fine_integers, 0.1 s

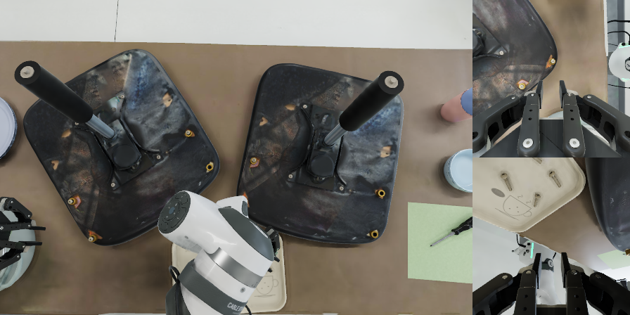R 318 -77 148, -36 -52 -77, 78 -63 7, 26. L 382 412 238, -12 -25 -96, -99 10 9, 26. Camera 450 15 874, 15 -1 -99, 1 -100 1
31785,-7689,14802,24251,11233,-8172,2623,38206,41217,23824,19414,-21245,1557,2643

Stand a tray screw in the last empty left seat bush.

30640,-5206,12282,23334,12001,-9028,2614,37439,42737,25375,21402,-21353,605,2575
